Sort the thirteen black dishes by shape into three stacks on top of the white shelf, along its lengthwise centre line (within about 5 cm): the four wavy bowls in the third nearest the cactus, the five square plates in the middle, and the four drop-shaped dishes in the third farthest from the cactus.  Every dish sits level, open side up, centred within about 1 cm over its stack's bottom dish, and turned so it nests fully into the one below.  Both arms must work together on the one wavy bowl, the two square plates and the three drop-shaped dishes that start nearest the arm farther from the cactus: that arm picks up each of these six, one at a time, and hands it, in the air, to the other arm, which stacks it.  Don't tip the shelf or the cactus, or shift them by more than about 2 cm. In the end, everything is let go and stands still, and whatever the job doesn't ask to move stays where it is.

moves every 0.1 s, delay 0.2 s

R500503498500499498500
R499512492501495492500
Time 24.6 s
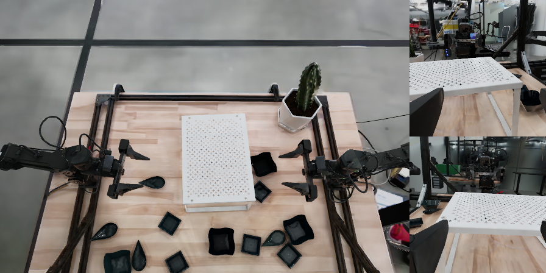C564 R557708322400498499499494600080 L454709318599500486486503401080

R498523484502490483500
R501535478502486475500
R507542474500484468500
R515547471498483463500
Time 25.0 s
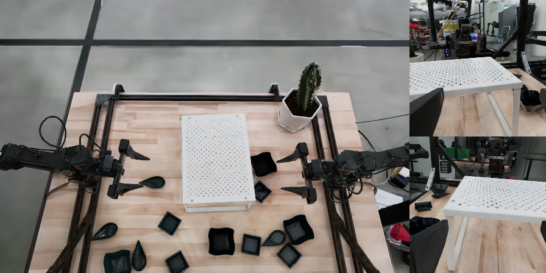C564 R556715318401514491490492599080 L454709318599500486486503401080

R523546471496484460500
R531541473494485459500
R535534476492487460500
R536525479491490463500
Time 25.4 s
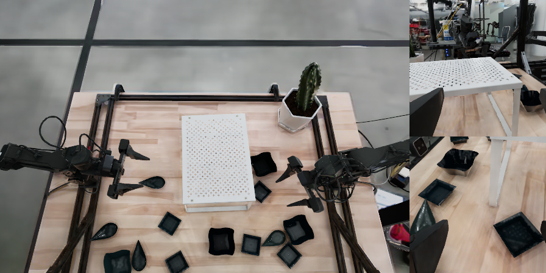C564 R563733307426559469467508594080 L454709318599500486486503401080

R532515482492494468500
R524508487493496475500
R515504492496498485500
R506501497498499494500
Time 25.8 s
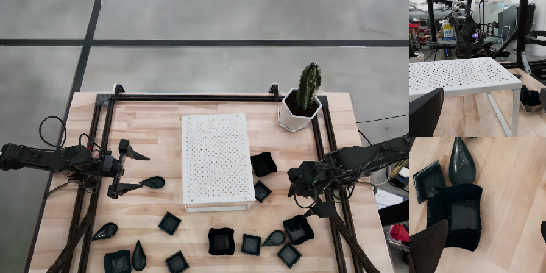C564 R577743299466582454467535588080 L454709318599500486486503401080

hold
hold
hold
hold
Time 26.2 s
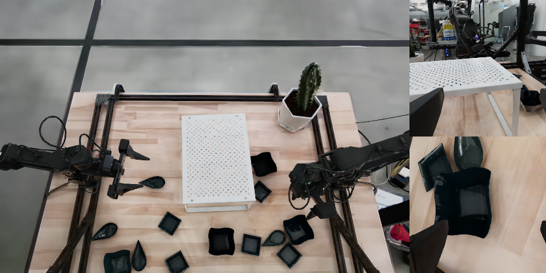C564 R579744298475584452470540586080 L454709318599500486486503401080

R498503498500500500460
R497506496500501500460
R497509495500501500460
R497509495500501500471
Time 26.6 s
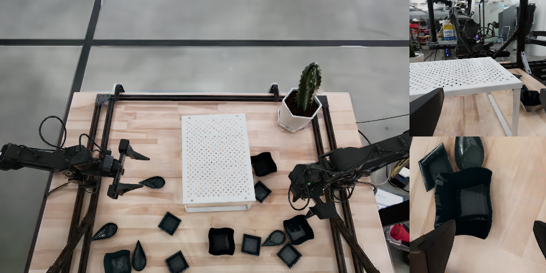C564 R579744297475584452469540586057 L454709318599500486486503401080

R498509495500500500483
R498509496500500500494
R497509496
R497508496
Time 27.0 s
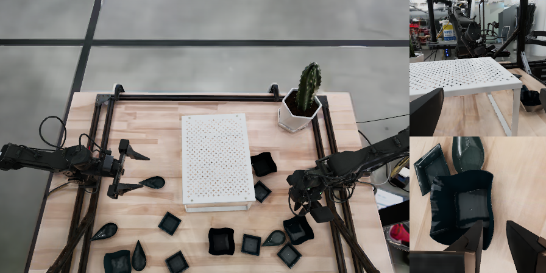C564 R578748295474584452470540586019 L454709318599500486486503401080

R498507495
R499508495
R499507496
R498506498
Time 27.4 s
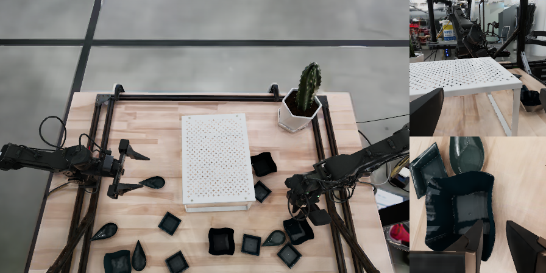C564 R577751293474584452470540586019 L454709318599500486486503401080

R499503499500500500481
R500502500500500500481
R500501500500500500493
hold
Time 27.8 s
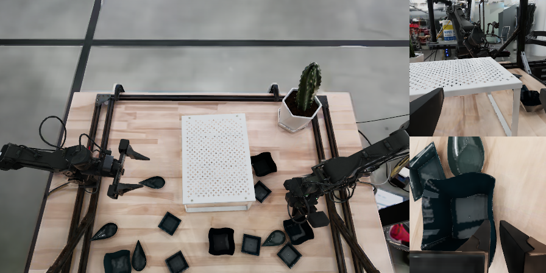C564 R576753292474584452470540586004 L454709318599500486486503401080

hold
hold
R501496501
R502491502
R501487502
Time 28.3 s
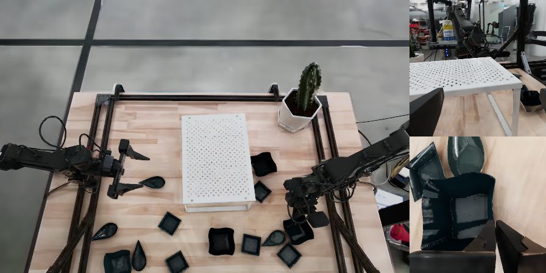C564 R576752292474584452470540586001 L454709318599500486486503401080

R500487502
R500487502
R500487502500501500499
R498488503500505500499
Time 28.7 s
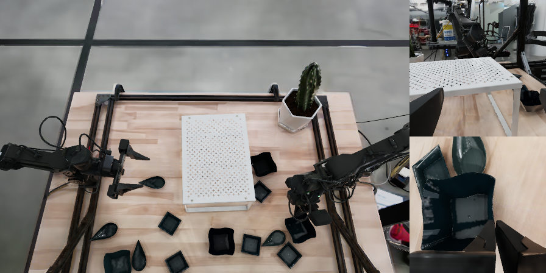C564 R577748293474584452470540587001 L454709318599500486486503401080

R497488503500508500499
R497492503500506500499
R499497501
hold
